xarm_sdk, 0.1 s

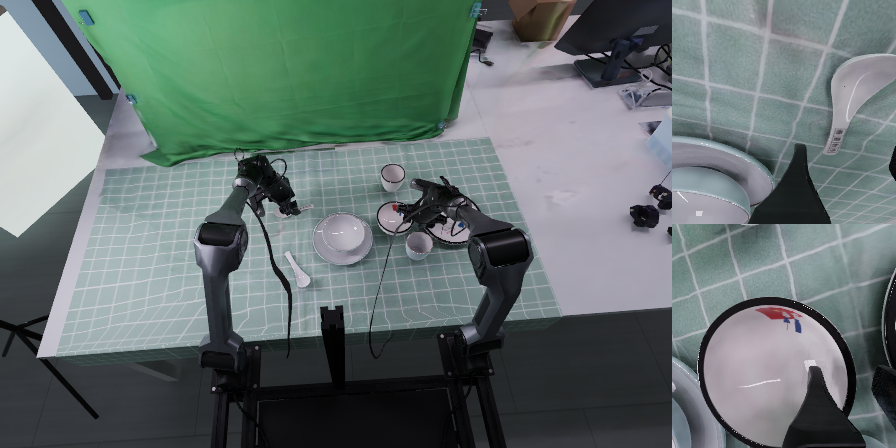R 371 -216 46, 26 15 -96, -24 -95 -21, 41. L 453 143 55, 8 -35 -93, 96 26 -1, 61. Camera -194 25 1022, 51 -1 -86, -6 -100 -2
right.set_servo_cartesian([370.6, -216.0, 46.2, -167.7, -12.1, -16.8])
right.set_gripper_position(351)
left.set_servo_cartesian([453.3, 143.1, 54.7, -179.2, 21.2, 105.5])
left.set_gripper_position(525)

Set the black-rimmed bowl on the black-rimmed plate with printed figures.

right.set_servo_cartesian([371.4, -214.5, 44.8, -167.5, -12.1, -17.0])
right.set_gripper_position(303)
left.set_gripper_position(536)
